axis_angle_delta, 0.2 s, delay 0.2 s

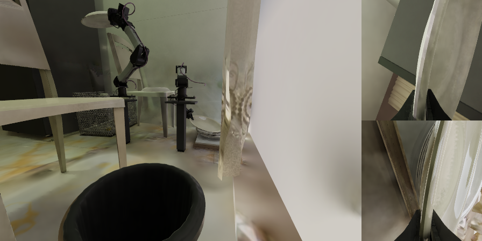R 311 -254 162, 4 -65 -76, -12 -75 65, 7. L 44 342 997, 32 80 51, 39 38 -84, 7. Camera -973 -550 456, 93 30 -23, 30 -95 0

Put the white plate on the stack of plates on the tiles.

right position: -2.8 -2.6 1.7; rotation: -0.77 0.63 0.14 12.6; gripper: 0.0
left position: -0.1 -4.0 2.9; rotation: 0.90 -0.07 -0.44 13.0; gripper: 0.0
